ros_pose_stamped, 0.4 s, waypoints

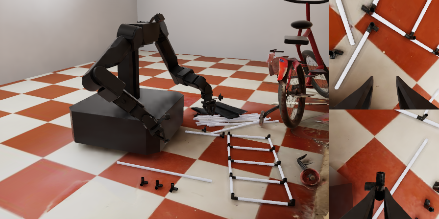R 353 -327 182, 48 32 -81, 54 -84 -1, 14. L 521 129 180, 28 -13 -95, 56 -78 27, 37. Base. Camera 849 -1698 878, -32 89 -34, 94 34 0
right_pose: {position: {x: 0.3532, y: -0.3268, z: 0.1823}, orientation: {x: -0.914, y: -0.267, z: -0.290, w: 0.092}}
right_gripper: {position: 0.0138}
left_pose: {position: {x: 0.5213, y: 0.1293, z: 0.1798}, orientation: {x: 0.937, y: 0.313, z: 0.113, w: 0.108}}
left_gripper: {position: 0.0366}
base: {forward: 0.0000, left: 0.0000, turn_left: 0.000}

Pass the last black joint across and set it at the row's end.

right_pose: {position: {x: 0.2829, y: -0.4370, z: 0.1425}, orientation: {x: -0.971, y: -0.138, z: -0.191, w: 0.041}}
right_gripper: {position: 0.0000}
left_pose: {position: {x: 0.5288, y: 0.2009, z: 0.1246}, orientation: {x: 0.922, y: 0.374, z: 0.101, w: -0.016}}
left_gripper: {position: 0.0383}
